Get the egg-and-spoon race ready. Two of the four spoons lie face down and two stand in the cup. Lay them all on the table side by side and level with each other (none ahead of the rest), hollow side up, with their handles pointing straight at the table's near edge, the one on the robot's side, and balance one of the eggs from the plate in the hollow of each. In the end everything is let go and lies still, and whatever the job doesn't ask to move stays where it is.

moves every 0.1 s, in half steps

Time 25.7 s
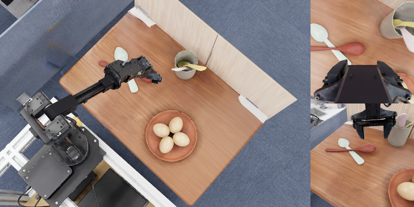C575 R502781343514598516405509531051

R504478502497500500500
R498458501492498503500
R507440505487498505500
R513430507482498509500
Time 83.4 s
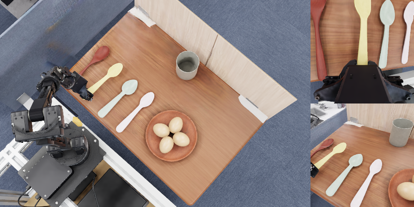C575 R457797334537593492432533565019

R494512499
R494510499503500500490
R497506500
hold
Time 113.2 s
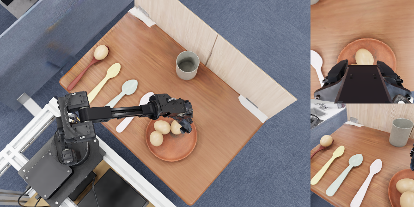C575 R523789311501600498433502574050

R511508491
R506506495
R505504496
R503504498
R504504499
R504504499
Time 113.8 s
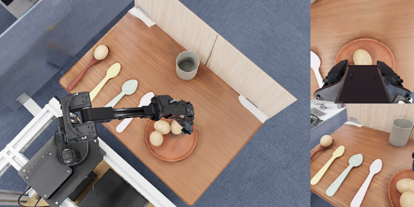C575 R524789311500600498433501574050

R503504498
hold
hold
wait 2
R499512498
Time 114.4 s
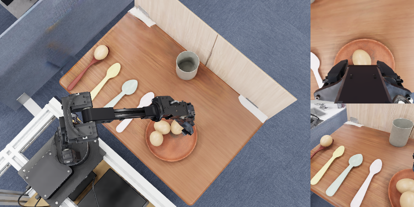C575 R524790310501600499433501575050

R495524497501498502500
R492530496
R492530496
R493526498
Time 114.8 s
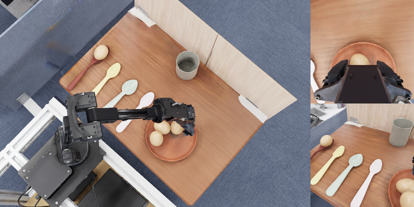C575 R525794310502600500433501574050

R493520498
R493512498
R493512498
R493518498
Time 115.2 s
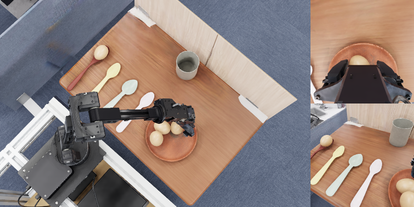C575 R525796310502600500433501574050

R493520498
R493516498
R494508499498500501494
R493506498498498501494
